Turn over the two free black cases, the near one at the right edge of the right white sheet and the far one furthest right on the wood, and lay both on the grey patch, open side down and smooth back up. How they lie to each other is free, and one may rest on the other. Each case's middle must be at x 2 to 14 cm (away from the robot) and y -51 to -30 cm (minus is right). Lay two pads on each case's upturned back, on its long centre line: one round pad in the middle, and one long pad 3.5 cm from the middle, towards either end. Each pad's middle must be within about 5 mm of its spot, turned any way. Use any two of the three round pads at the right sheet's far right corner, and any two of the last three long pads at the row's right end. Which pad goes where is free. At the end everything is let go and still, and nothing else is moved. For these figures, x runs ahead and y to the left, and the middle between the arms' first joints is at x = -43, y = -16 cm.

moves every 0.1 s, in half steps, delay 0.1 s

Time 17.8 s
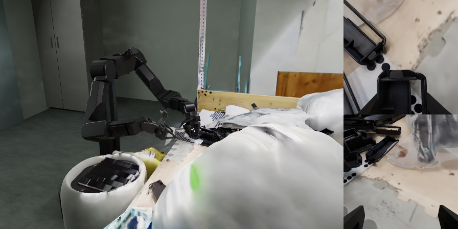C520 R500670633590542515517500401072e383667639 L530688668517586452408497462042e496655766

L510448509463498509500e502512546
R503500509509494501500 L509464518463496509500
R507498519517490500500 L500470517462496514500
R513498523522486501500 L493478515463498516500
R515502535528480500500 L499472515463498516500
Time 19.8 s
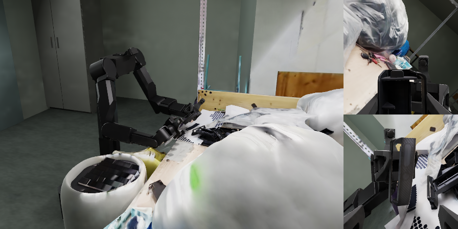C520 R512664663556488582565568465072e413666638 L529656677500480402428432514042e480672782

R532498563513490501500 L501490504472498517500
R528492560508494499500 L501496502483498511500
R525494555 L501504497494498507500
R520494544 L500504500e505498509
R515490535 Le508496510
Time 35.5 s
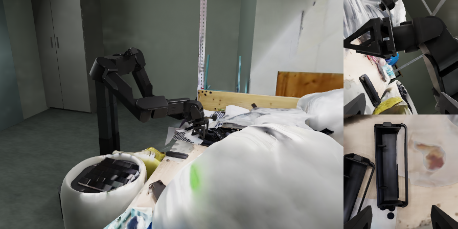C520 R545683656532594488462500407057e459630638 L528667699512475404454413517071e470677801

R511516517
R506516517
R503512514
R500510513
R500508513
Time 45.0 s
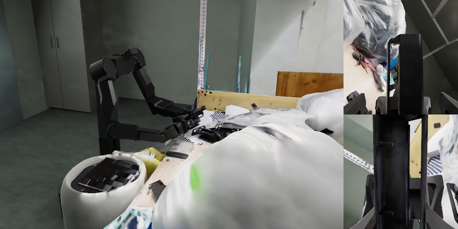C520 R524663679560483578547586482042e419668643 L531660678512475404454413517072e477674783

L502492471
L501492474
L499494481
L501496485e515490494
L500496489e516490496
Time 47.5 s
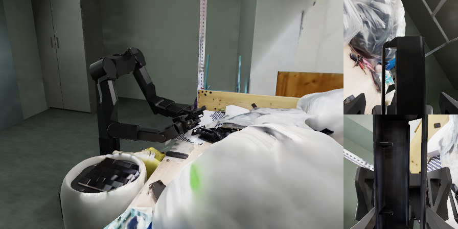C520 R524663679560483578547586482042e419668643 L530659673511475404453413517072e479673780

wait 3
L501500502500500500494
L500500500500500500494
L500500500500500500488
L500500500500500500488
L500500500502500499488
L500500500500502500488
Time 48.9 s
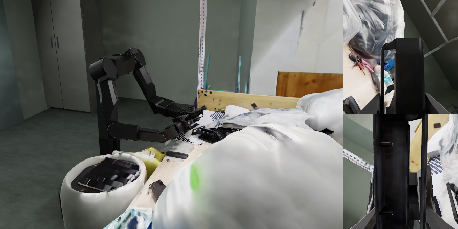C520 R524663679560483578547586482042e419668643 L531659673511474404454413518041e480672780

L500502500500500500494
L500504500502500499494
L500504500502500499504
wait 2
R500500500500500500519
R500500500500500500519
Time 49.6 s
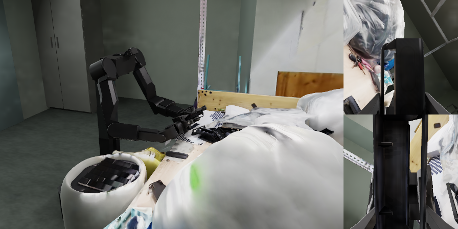C520 R524663679560483578547586482044e419668643 L531659673511474404454413518041e480672780

R500502500500500500514
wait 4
R499502498
R499502496
R480508473 L500500504
R462512450 L499502509
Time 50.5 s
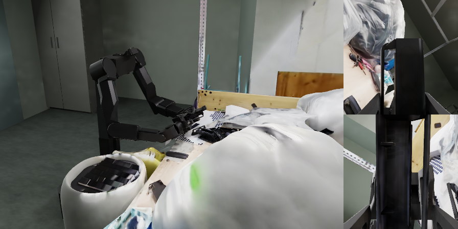C520 R523663679560482578548586483059e418668643 L531659672511474404454413518041e480672780

R466520449 L500502511
R479516450487506511500 L494514524507502495500
R490506455481506513500 L490524538514504491500
R497494452471506515500 L487526522524506483500
R509480460466506517500 L480528499528508479500
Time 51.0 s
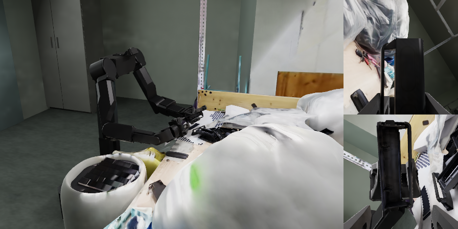C520 R518668667563494577539588475059e413665637 L531662676508482402450414512041e481672783

R517466472465506515500 L473516480528512479500
R521458475464504511500 L481504477528512477500
R516468481466502512500 L489498481526512473500
R516476479466504517500e517464470 L487504481527512475500
R515474477466504517500 L485510482530510476500
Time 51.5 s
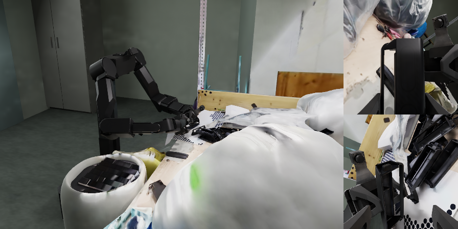C520 R523665657567527569520583447059e413655627 L526670671498510400435424494041e487668785

R518466479467502514500 L484510480529510474500
R519472476463504516500 L482506481527512475500
R519474476465504515500 L484506478528512477500
R516476479466502517500 L483508476528512477500
R516478475466504517500 L480506473528514477500
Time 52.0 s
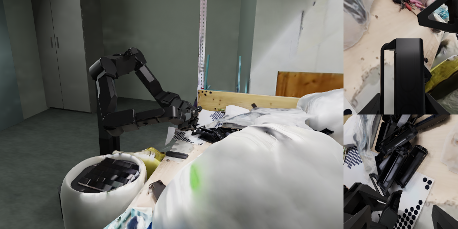C520 R527662650565554554504569427059e418647622 L523676667495536407422441481041e493662782

R518474474466504517500 L480506473528512477500
R517478472465504519500 L475506467526512478500
R520478473464506518500 L467504461527516480500
R521482471466506519500 L470508464528514479500
R521486475469506520500 L476508464526512478500
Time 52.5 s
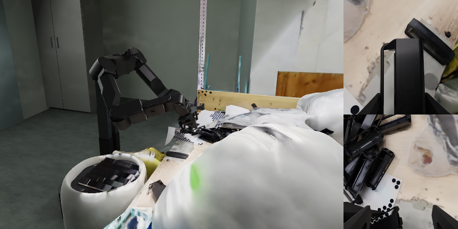C520 R531658641554580528487540409059e430634618 L519681662497564423409467476041e499654774

R523490470467508521500 L477516468528512479500
R525490476467506521500 L478520470531512480500
R525490476469506520500 L479516467531512480500
R523490475473508519500e550434507 L480524469527510481500
R519494476476506515500e543434508 L481534473522510484500
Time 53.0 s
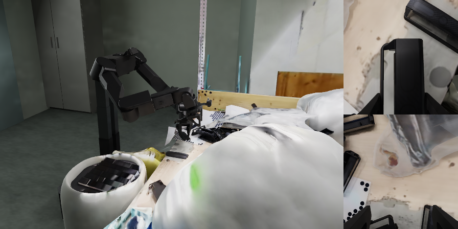C520 R536655633539592501476511403059e440622619 L516685656505582443402492480041e502646762

R511496483483504511500 L486530486514506493500
R506502493493502505500 L493528494506502498500
R503506503 L498522494
R503504503e506474498 L494526496
R503502503e508468497 L488526496
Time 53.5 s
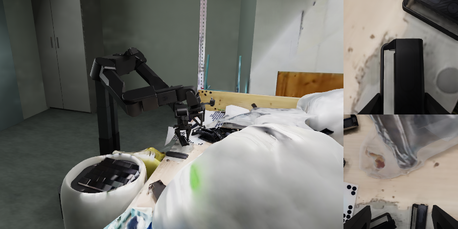C520 R537654631534594493474502404059e445614619 L515692654509586450402500482041e501644756

R501496491494500500500 L487522494
R500494487 L483522494
R496500489 L481524494e496500489
R497500491e500476496 L481526494e496498489
R497500491e500472494 L486522497
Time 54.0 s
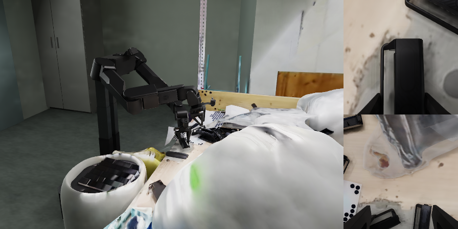C520 R538655633534594494475503403059e446611619 L515696654510586450402501482041e501644755

R496494484494500500500 L492510496
R498494490 L489504493
R497498492 L487502494
R497498492 L487502494
R497498492 L486502492
R497498492 L486500492
R497498492 L486502492
R497498492 L486502492
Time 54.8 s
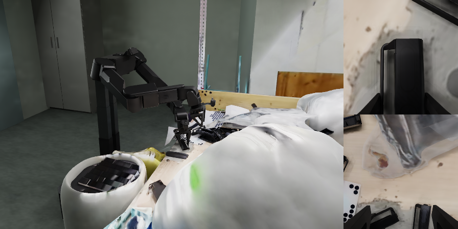C520 R538655632533594493474502403059e446608619 L515698654510587451402501482041e501644755

R498496494 L486502492
R499496496 L486500492
L486500492
L489500493
L490502495
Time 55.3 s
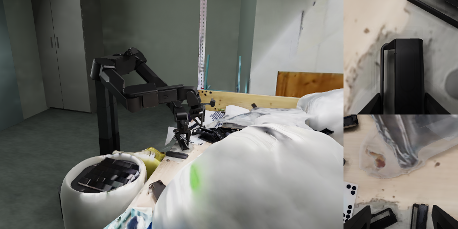C520 R538655631533594492474501403059e446608619 L515698654509587451402501482041e501644754

L490502497
L492500496
L496500500
L495500498
L495500498
L495500498
L496500500
hold
L496500500
L496500500
L496500500
hold
R501500502500500500494 L497502499501500502520
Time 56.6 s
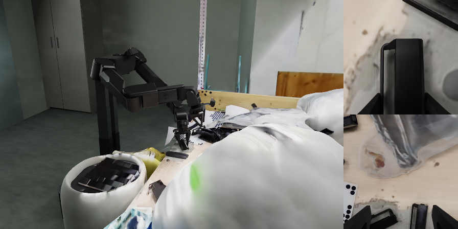C520 R537654631533594492474501403059e446608619 L515698654509586451402501482041e500644754

R501500502500500500494 L498502501501500502520
R501500502500500500488 L497500499500500500514
R501500502500500500488
R501500502500500500488
R501500502500500500488
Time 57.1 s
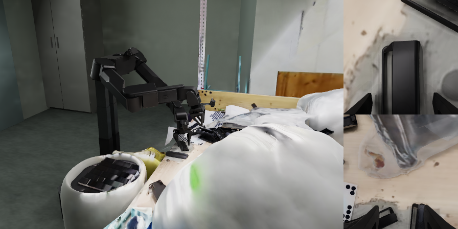C520 R537655630533594492473501404041e446608619 L514698653509586451402500483059e500644754

R501500504500500500488
R501500504500500500488
R501500504500498500491
R501500504500498500495
hold
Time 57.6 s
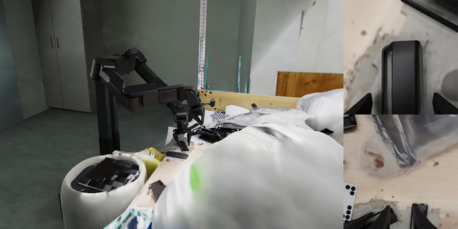C520 R537655630533594492473501404021e446608619 L514698653509586451402500483059e500644754

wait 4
L499498503
L497472516
L497448533
Re504480500 L497444527
Re504476500 L515452548493494498500
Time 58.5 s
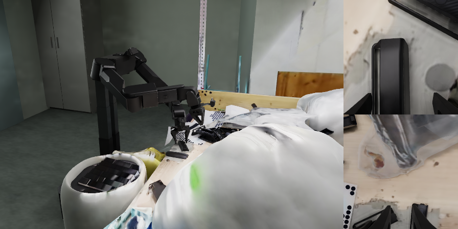C520 R538655631533594492473501404020e446607619 L511693655508587451401500484059e501645757

R498496494 L516454560490488497500
R497500491 L512448568488488496500
R496506495 L507454572489490498500
R497508499501502502500 L507452572486488497500
R496510501 L511454575487486494500
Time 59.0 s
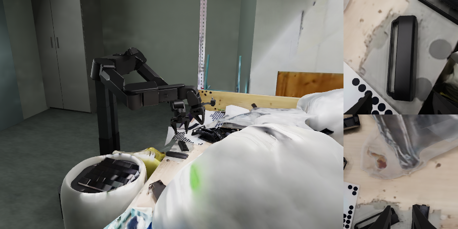C520 R538654632533594492474501403020e447604619 L512684668513584447403499475059e504648772

R496510501e505488502 L509470552492492496500
R498526518503504508500e517494511 L508468550490492495500
R497534527500506513500 L514462561488488496500
R504542539504506511500 L515460582488486496500
R505534537503502508500 L515472558494490496500
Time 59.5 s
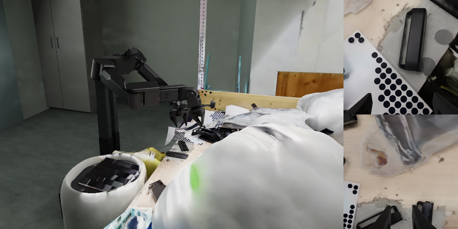C520 R538657635530595492471501404020e449604620 L513677681520579442406499466059e503652786

R500548534504506511500 L512472551492492495500
R496564536506510517500 L516472560492488495500
R499578554507508519500 L520474582492484495500
R500560545506506515500 L520480561493488494500
R497558537506508515500e531512531 L516482556492492495500
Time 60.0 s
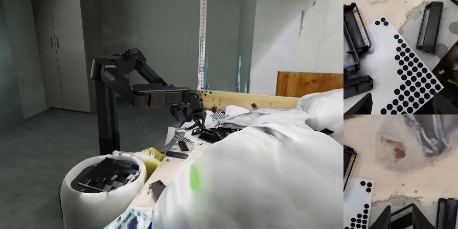C520 R539666645522597494468501405020e456608627 L515672695528575440410500457059e500653800

R498560535506512515500e535512536 L522482564491488493500
R503566542502510516500 L530486587493484494500e471506583
R506544538504506511500 L524488564496488495500e477506560
R498558535505508513500 L521486558493490494500
R493568532504512516500 L527486567492488490500
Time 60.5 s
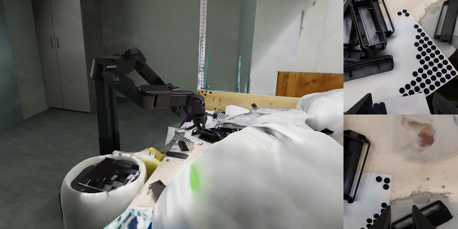C520 R540676655512599497463502407020e464611635 L518670707535571438413499450059e495655813

R495580544504512518500 L533494590495484491500
R495560538505506513500 L524496564496488495500
R495556515503504508500 L521490558495490493500
R494558496501506504500e508522521 L527484567493488492500
R492574495500508506500e507530525 L531492591495484493500
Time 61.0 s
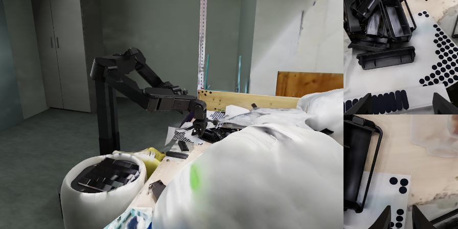C520 R540688663505600500459502409020e469616643 L522670721544565438418501443059e490654825

R491556499498504507500 L524494566498488494500
R494534507 L520490559496490495500e469490548
R496514500 L522486566493488492500e463486556
R497512497 L529490590493484492500
R497512497 L521494563498490494500
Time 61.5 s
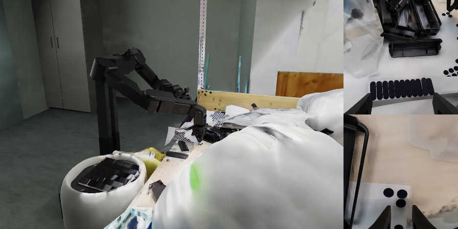C520 R539695663503600500458501409020e469619645 L527669734552560439423500436059e483652837

R495512498 L522488560497488492500
R497510497 L523484562495488491500
R496512500 L521494575498488494500
R495512498 L524490566500490494500
R496510500 L519488551498490494500
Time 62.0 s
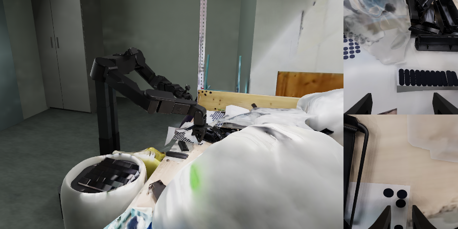C520 R539695663503600500458501409020e469619645 L531670750560555442430500428059e475646849

R496510500 L515488541498492494500
R496512500 L511492536499494496500
R497510499 L514488531500496496500
R497510499 L513488529500496496500
R495512498 L512488527
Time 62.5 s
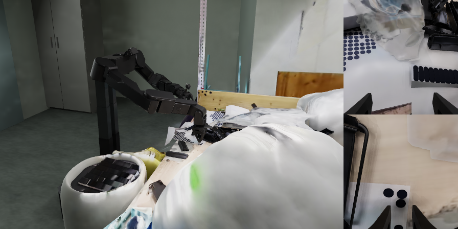C520 R539695663503600500458501409020e469619645 L533669757564552443434499425059e472643854

R495512498 L512492527501496497500
R497510499e504496505 L514492527500496496500e488492513
R496512500e504496505 L512492526500496496500e488492513
R495508493 L510494522
R504500492 L509490514
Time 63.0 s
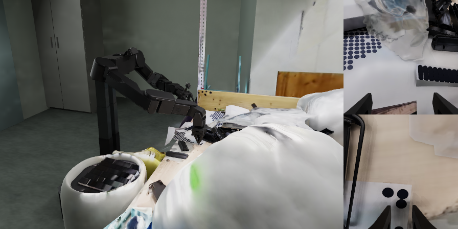C520 R538697664502600501458501409020e470619645 L533669760565550443435498424059e469642856

R504500494 L511490513
R502502493 L511490513
R502502493 L511490513
R502502493 L511490513
R502502493 L511488513
R502502495 L508490510
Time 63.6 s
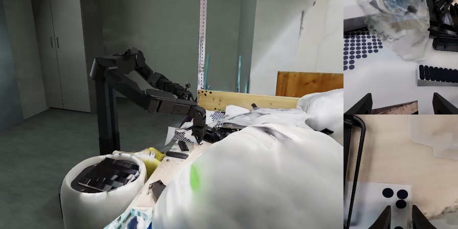C520 R538696663502600500458501409020e470619645 L534669760565550443435499424059e469642856

L504494505
L503496503
L503496503
L503496503
L503496503
L503496503
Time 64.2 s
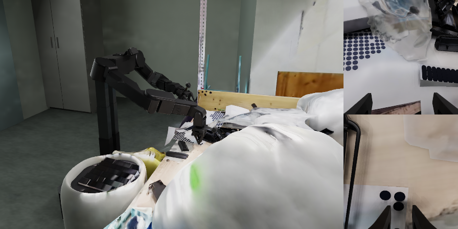C520 R538697663502600500457501410020e470619646 L534668761566550444435500424059e469641857

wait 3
R498502501
R499502503
R498506505
R496510508501498502500
R493514509
R490516508501500504500
R487516505
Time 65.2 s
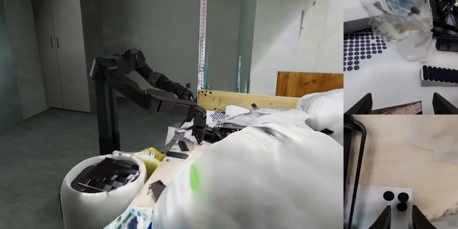C520 R539697663502600500457501410020e470619646 L535668761566550444435500424059e469641857

R487520505
R483524506502500506500
R481526507502500506500
R483524506
R483522506502498506500
R486520507
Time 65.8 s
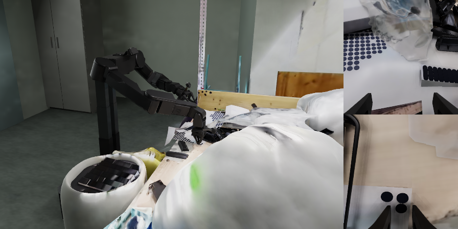C520 R538699664501600500457500410020e470620646 L535668761566550444435500424059e469641857

R489516504
R489516504
R489514504
R489514504
R489514504
R489514504
R489514504
R491512503
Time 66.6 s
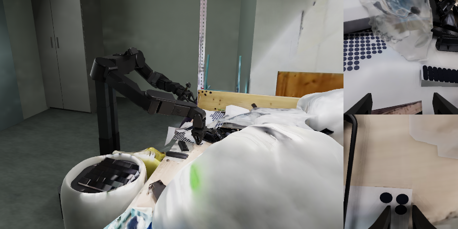C520 R537699664500600500457500410020e470620647 L535668761566550444435500424059e469641857

R500500500500500500500
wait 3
R500500500500500500495
R500500500500500500495
R500500500500500500492
R499500498500500500493
R500500500500500500494
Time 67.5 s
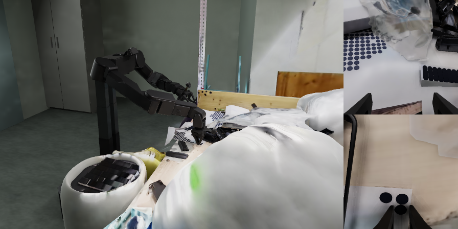C520 R537699664500600500457500410013e470620647 L535668761566550444435500424059e469641857

R500502500500500500495
R500502500500500500495
R500502500500500500495
R500500500500500500506
hold
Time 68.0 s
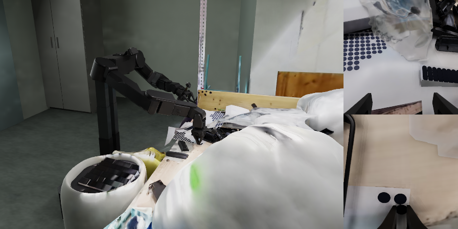C520 R537699664500600500457500410010e470620647 L535668761566550444435500424059e469641857

hold
hold
R502480499
R502458499
R498436494500492500500
R493420494500482500500
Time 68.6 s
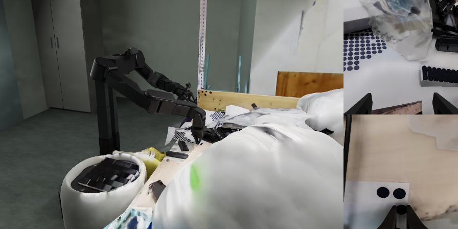C520 R536697665497600501457499410010e470619646 L535668761566550444435500424059e469641857

R478440480500472500500
R461470482501464504500
R448486485501464508500
R448488485498464507500
R453482488500462506500e479458465
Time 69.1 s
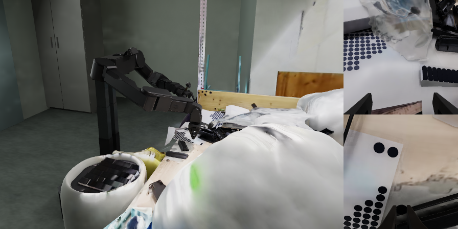C520 R528690663491600502481500402010e465612637 L535668761566550444435500424059e469641857

R454478485500462506500e482450468
R456476480498464505500
R460482483500468504500
R467488486500478504500
R484494485500490500500e495472491
